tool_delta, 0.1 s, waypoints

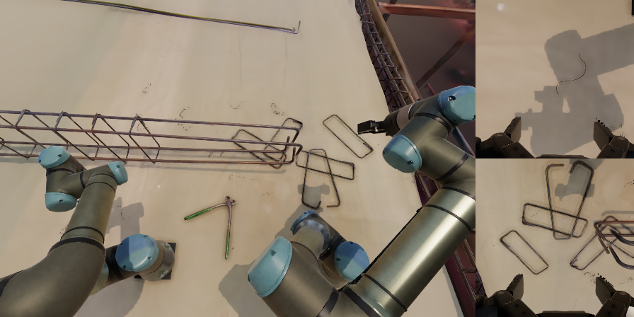R 447 620 463, 0 89 45, -100 -1 2, 88. L -562 927 354, 0 100 -3, -8 -3 -100, 88. Camera 1030, 0 86 50, 100 -1 0

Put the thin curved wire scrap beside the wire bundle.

L509503530502500468500
